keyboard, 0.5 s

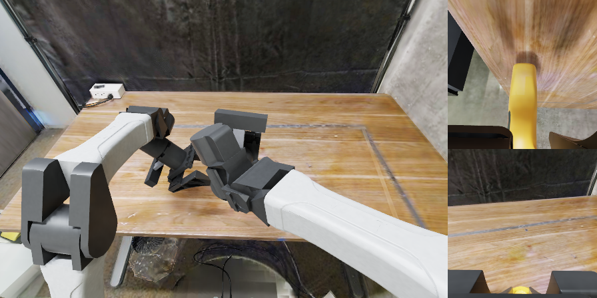R 44 414 363, 23 35 91, 97 -3 -24, 18. L -25 474 368, 70 71 -7, 8 2 100, 74. Camera 635, -1 73 69, 100 1 0

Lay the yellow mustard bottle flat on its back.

R> x14 L> d42 f40 i2
